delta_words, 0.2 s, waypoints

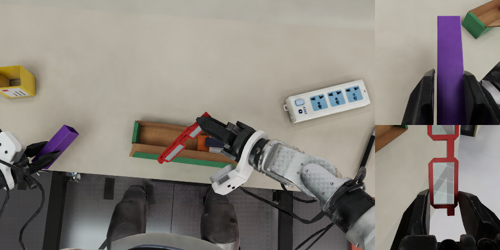R 32 655 132, -75 45 49, -46 -88 10, 27. L -273 767 100, 65 57 50, 69 -18 -70, 22. Camera 852, 0 98 19, 100 0 0

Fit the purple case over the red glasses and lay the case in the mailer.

R left 5 up 5 away 7 tipaway 4 cw 4 tipright 2 close 12 L right 27 up 12 near 5 tipaway 1 cw 3 tipright 4 close 11
